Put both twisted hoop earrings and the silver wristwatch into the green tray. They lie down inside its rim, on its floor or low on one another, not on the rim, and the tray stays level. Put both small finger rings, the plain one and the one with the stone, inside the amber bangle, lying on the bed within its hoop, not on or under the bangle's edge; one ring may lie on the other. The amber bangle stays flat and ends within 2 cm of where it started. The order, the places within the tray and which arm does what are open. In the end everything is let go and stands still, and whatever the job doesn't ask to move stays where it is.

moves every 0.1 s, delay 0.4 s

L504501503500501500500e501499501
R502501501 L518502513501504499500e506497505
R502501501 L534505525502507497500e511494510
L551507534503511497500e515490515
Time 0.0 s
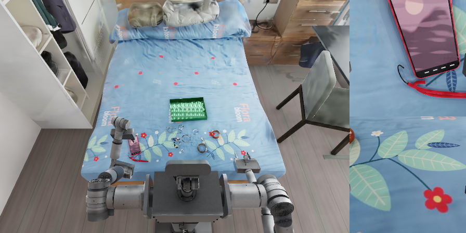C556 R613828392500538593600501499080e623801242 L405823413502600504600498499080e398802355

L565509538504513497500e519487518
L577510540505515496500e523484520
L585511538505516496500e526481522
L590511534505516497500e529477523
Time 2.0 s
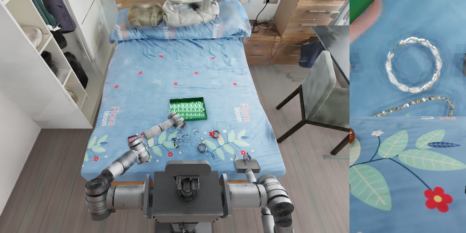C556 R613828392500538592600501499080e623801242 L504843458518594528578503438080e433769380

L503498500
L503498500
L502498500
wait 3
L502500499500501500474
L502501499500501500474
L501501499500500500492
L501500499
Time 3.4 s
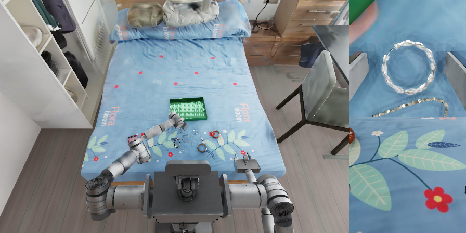C556 R613828392500538592600501499080e623801242 L505843458519594528578503437055e434769380

L500502499
L500502499
L500502500
L500502500
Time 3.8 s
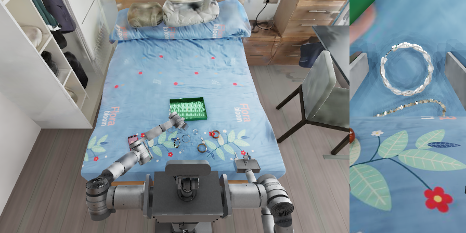C556 R613828392500538592600501499080e623801242 L506843458519594529578504437055e435770379

L500502500
L500502500
L500502500
L500502499
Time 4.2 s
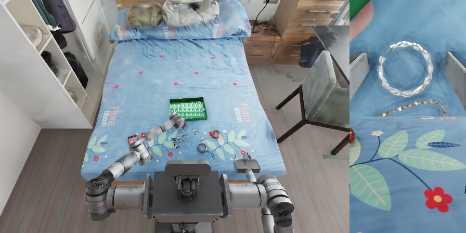C556 R613828392500538592600501499080e623801242 L506843458519594529578503437055e435771379

L500503499
L500502500
hold
L500500500
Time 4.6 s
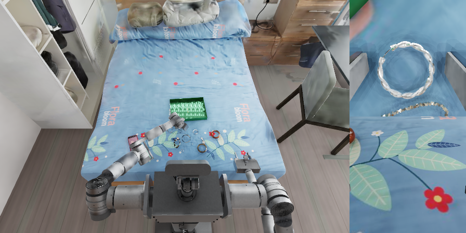C556 R613828392500538592600501499080e623801242 L506844458519594529578504437055e435771379

L500499499
L499499499
hold
hold
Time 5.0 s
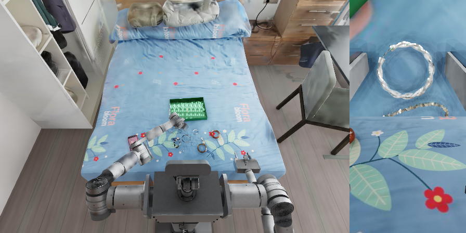C556 R613828392500538592600501499080e623801242 L506844458519594529578504437054e435771379

L500502500
hold
hold
hold
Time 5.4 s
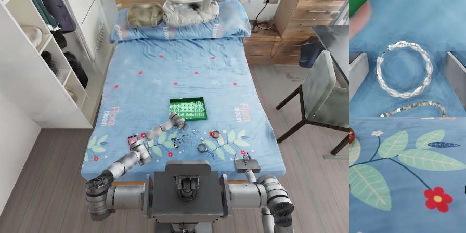C556 R613828392500538592600501499080e623801242 L506844458519594529578503437054e435771379

hold
L499500500500500500478
L500501500500500500478
L500501500500500500492
L500500499500500500493
L500485500500500500493
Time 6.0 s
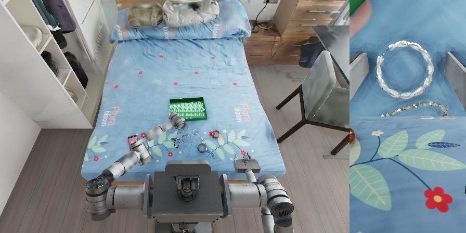C556 R613828392500538592600501499080e623801242 L506844458519594529578503437048e435771379

L500470500
L500459505
L499454509
L500471507
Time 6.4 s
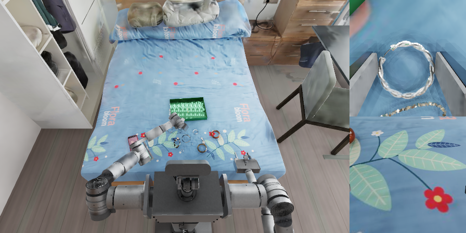C556 R613828392500538592600501499080e623801242 L506844457519594528578503437041e435770379

L501490503
hold
hold
hold
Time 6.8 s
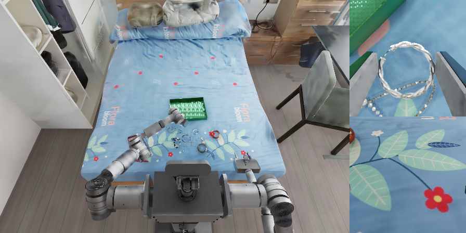C556 R613828392500538592600501499080e623801242 L506829459519594528578503437041e434766382

L499497509502499499490e498498501
L496489530506495495490e493493505
L491479551510491491490e488488508
L485471560512490490490e485484510
L484470555511492490490e485485509
L487478537508495494490e490490506
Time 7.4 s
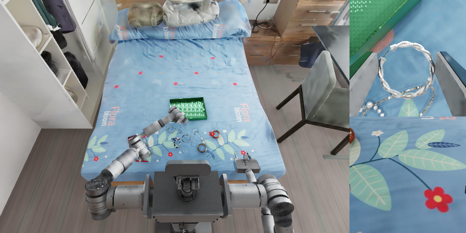C556 R613828392500538592600501499080e623801242 L506826462521593531579503438041e433764383

L492491515503497498490e496496502
L498498503
hold
hold
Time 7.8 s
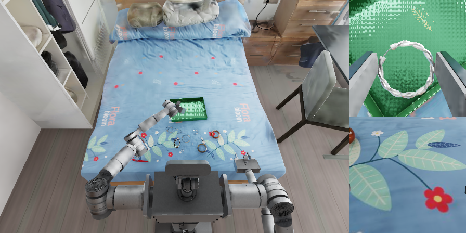C556 R613828392500538592600501499080e623801242 L502816484529583548586500449041e428758386

hold
L500515502e503504498
L501550502e511513493
L500576498e517518489
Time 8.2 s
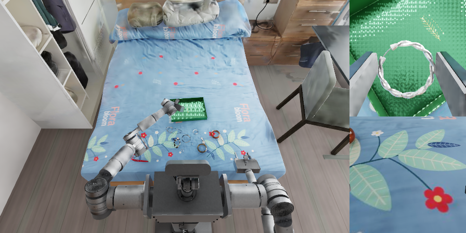C556 R613828392500538592600501499080e623801242 L500814487529582550587500450041e428758386

L499565494e515515491
L499530494e508507495
L501506497
hold
hold
